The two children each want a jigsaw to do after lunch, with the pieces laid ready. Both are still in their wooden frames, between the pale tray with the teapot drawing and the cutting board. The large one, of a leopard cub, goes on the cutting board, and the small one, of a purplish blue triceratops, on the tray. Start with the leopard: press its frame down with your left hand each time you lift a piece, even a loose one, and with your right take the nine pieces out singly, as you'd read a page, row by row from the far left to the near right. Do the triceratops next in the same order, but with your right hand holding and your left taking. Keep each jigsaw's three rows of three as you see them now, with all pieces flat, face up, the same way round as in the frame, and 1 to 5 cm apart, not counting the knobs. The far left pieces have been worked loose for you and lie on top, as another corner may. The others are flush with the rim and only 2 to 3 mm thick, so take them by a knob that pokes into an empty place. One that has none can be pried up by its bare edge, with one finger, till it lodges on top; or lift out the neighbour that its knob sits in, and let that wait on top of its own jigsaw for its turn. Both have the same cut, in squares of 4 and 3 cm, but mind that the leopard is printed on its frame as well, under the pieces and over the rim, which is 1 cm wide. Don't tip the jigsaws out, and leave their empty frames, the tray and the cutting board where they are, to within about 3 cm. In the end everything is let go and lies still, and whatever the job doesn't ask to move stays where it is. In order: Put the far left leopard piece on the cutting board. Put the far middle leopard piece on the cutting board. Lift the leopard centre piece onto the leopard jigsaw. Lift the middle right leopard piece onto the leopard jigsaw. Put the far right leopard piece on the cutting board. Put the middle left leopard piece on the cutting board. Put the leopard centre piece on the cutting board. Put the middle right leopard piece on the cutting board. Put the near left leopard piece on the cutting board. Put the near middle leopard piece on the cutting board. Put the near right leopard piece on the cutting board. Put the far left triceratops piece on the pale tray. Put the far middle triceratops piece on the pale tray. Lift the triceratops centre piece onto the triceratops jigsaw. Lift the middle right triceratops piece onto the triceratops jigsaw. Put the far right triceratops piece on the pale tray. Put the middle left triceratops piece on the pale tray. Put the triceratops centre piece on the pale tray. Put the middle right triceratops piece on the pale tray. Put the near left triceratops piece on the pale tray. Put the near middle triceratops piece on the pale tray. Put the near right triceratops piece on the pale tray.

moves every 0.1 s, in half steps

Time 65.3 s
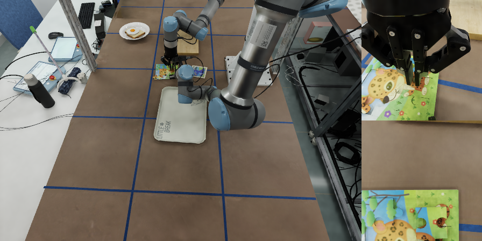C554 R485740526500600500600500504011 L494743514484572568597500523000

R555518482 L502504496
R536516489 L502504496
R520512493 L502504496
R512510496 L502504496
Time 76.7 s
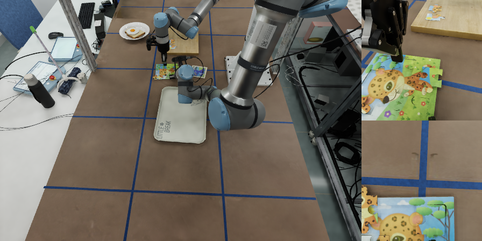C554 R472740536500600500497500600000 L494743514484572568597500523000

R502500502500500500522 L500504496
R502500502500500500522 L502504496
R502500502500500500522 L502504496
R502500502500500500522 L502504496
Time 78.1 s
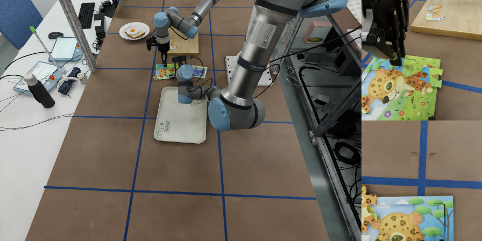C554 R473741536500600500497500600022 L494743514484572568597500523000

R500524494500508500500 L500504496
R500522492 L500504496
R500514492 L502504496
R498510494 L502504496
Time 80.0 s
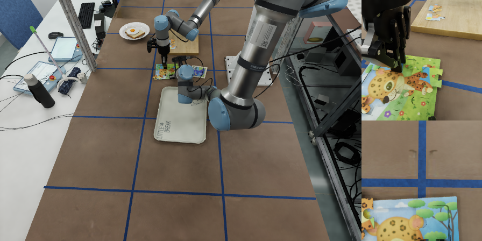C554 R473744535500600500500500600022 L494743514484572568597500523000

R500500500500500500478 L502504496
L502504496
R500500500500500500487 L502504496
R500500500500500500489 L500504496
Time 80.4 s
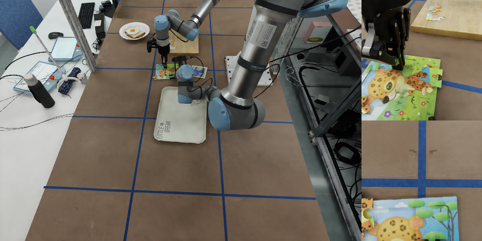C554 R473744535500600500500500600011 L494743514484572568597500523000

R500500500500500500489 L500504496
R500500500500500500489 L502504496
L502504496
L502504496
L502504496
L500504496
L500504496
L500504496
R500494500 L502504496
R500486500 L502504496
R500480500 L502504496
R498474502 L502504496
R498480504 L500504496
R496486506 L500504496
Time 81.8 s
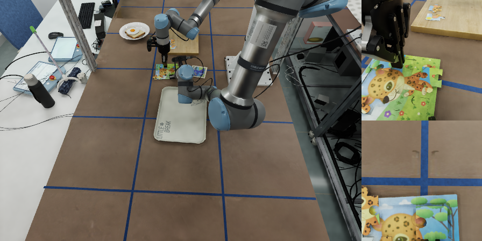C554 R473741535500600500500500600011 L494743514484572568597500523000

R496492506 L502504496
R496496506 L502504496
R496498504 L502504496
R498500504 L502504496
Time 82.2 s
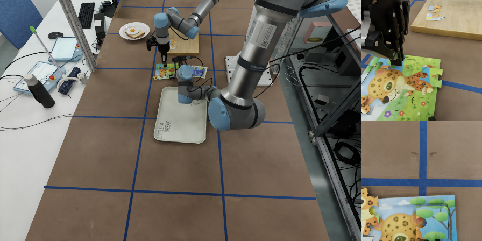C554 R473740535500600500500500600011 L494743514484572568597500523000

L500504496
L500504496
L500504496
L502504496
L502504496
L502504496
L502504496
R502484508 L500504496
R505468520 L500504496
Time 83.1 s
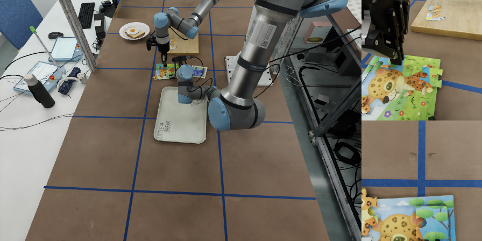C554 R473740536500600500500500600011 L494743514484572568597500523000

R514462562 L500504496
R519460603500498500490 L502504496
R529470653 L502504496
R536480691 L502504496
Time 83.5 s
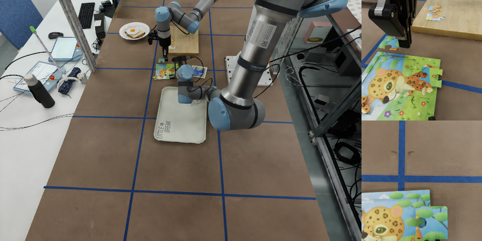C554 R475736546500600500500500600011 L494743514484572568597500523000

R543486717500496500490 L502504496
R545492733 L500504496
R548494741 L500504496
R550494745500496500490 L500504496
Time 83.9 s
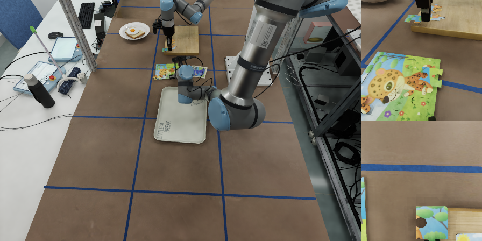C554 R480735574500600500498500600011 L494743514484572568597500523000

R550494743 L502504496
R550494741 L502504496
R545498719500496500490 L502504496
R540504697 L502504496
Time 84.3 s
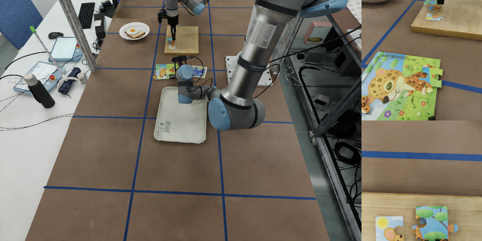C554 R485735602500600500497500600011 L494743514484572568597500523000

R531514645 L500504496
R521524601 L500504496
R512524560 L502504496
R507522532 L502504496
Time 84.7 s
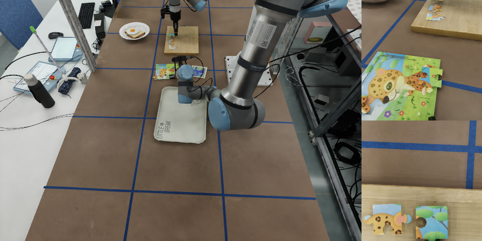C554 R488737616500600500496500600011 L494743514484572568597500523000

R503516518 L502504496
R502510510 L502504496
R500506504500500500514 L502504496
R500504502500500500510 L500504496
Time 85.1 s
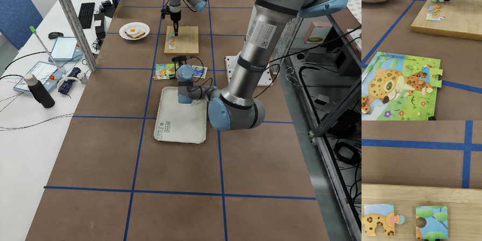C554 R489739618500600500496500600011 L494743514484572568597500523000

R500502500500500500510 L500504496
R500502500500500500510 L500504496
R500502500500500500509 L502504496
L502504496
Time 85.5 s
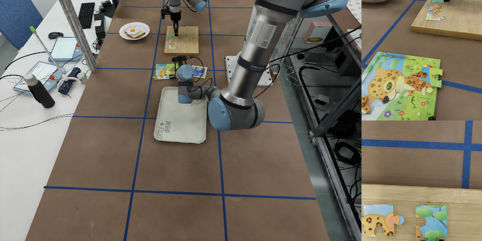C554 R489739618500600500496500600020 L494743514484572568597500523000

L502504496
L502504496
L500504496
L500504496
L500504496
L502504496
L502504496
L502504496
L502504496
L502504496
L500504496
L500504496
L502504496
L502504496
L502504496
L502504496
L500504496
L500504496
L500504496
L502504496
R500484492500502500500 L502504496
R497470482500506500500 L502504496
R492466444500520500500 L502504496
R487468406500534500500 L500504496
